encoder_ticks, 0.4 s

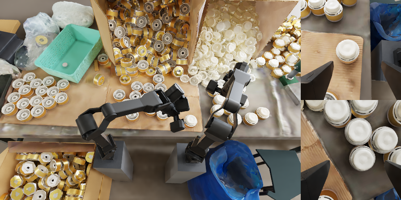R joints -28 89 71 -59 0 0, 281 -360 133, 20 -10 -98, -47 -88 -1, 78. L joints -59 86 61 -27 17 19, 162 -149 146, 6 -64 -76, -99 -11 2, 68. Camera -196 4 940, 48 1 -88, 4 -100 1
1728,3059,2856,1372,2046,2048,78,1380,3031,2738,1742,2237,2266,68

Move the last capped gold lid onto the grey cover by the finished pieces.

1883,2867,2660,1376,2046,2048,83,1422,2798,2774,1459,2264,2305,69
